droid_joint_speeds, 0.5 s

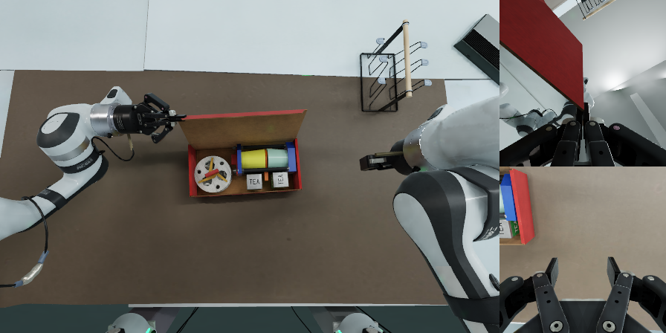R joints 41 -1 -32 -104 -1 103 5, 554 -320 274, 0 -1 -100, 8 -100 1, 61. L joints 39 49 -55 -93 -65 106 -26, 672 173 264, -1 -99 15, 86 7 51, 4. Camera 458 11 882, 15 -2 -99, 1 -100 2

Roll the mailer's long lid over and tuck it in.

[0.00, 0.00, 0.00, 0.00, 0.00, 0.00, 0.00, 0.30, 0.18, -0.16, -0.10, -0.28, 0.03, -0.02, 0.76, 1.00]
